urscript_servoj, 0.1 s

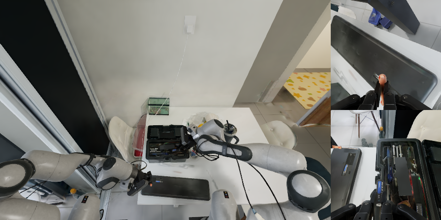R joints 84 -49 -84 -149 -22 143 -69, 435 -151 202, 2 59 -81, 100 -3 0, 13. L joints 83 41 -86 -171 69 170 87, 250 40 118, 0 -52 -85, -38 79 -49, 10. Camera -88 -31 1146, 69 -3 -73, -3 -100 2
servoj([1.4679, -0.8512, -1.4580, -2.6007, -0.3770, 2.5001, -1.2097]) # right
rq_move(217) # right
servoj([1.4511, 0.7121, -1.5009, -2.9923, 1.1986, 2.9683, 1.5259]) # left
rq_move(226) # left

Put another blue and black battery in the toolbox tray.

servoj([1.5139, -0.8550, -1.5214, -2.4913, -0.3775, 2.4169, -1.2702]) # right
rq_move(254) # right
servoj([1.4171, 0.5979, -1.6046, -2.9446, 1.2018, 2.9342, 1.3935]) # left
rq_move(254) # left
